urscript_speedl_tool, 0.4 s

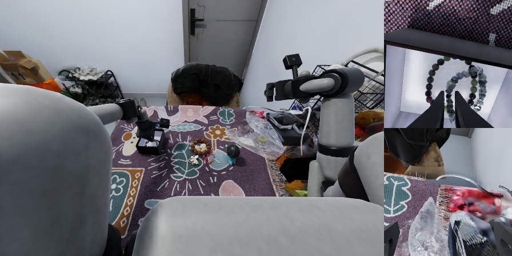R 345 286 484, 8 57 82, 99 -16 2, 89. L -196 510 419, 11 99 0, 11 -1 -99, 9. Base. Camera 551, 0 72 70, 100 0 0

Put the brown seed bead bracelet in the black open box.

speedl(in_tool([0.000, 0.000, 0.000, 0.00, 0.00, 0.00]), a=5) # right
rq_move(2) # right
speedl(in_tool([-0.002, -0.004, 0.002, 0.01, -0.01, 0.00]), a=5) # left
rq_move(194) # left
set_base([0.000, 0.000, 0.000])
